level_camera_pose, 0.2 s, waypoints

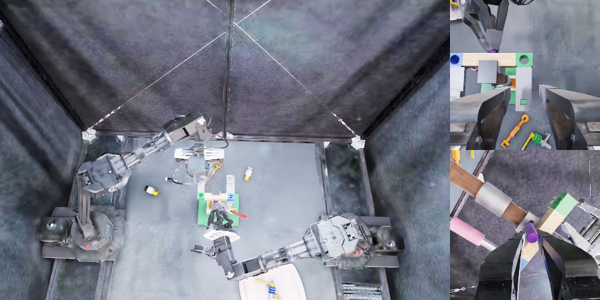R -1 1040 278, -24 16 96, -59 -81 -1, 12. L -54 979 357, -1 85 -53, -100 0 0, 32. Camera 1256, 2 90 42, 100 -3 0
R500760319476516596441419499012 L487745339499585447400500500032

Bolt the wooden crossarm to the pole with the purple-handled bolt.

R500760319476515596441420498021 L487745339499585447400499500031
